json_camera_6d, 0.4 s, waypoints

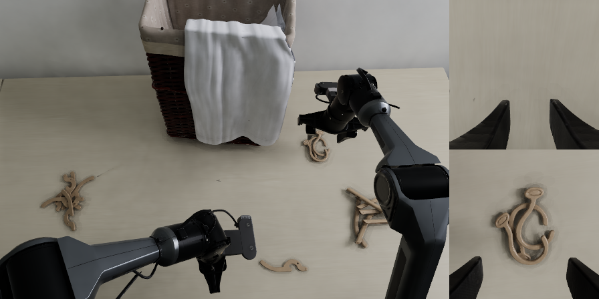R 258 -36 898, -2 42 91, 99 10 -3, 70. L -24 235 772, 4 43 90, 12 90 -43, 33. Camera 855, 1 -48 -88
{"right": {"position": [0.258, -0.036, 0.898], "rotation": [0.099, -0.903, 0.417, 0.995, 0.096, -0.027], "gripper": 0.070}, "left": {"position": [-0.024, 0.235, 0.772], "rotation": [0.992, -0.125, 0.011, 0.118, 0.895, -0.429], "gripper": 0.033}}

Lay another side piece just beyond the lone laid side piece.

{"right": {"position": [0.258, -0.036, 0.898], "rotation": [0.098, -0.904, 0.417, 0.995, 0.096, -0.028], "gripper": 0.070}, "left": {"position": [-0.113, 0.216, 0.777], "rotation": [0.793, -0.585, 0.170, 0.603, 0.712, -0.361], "gripper": 0.034}}
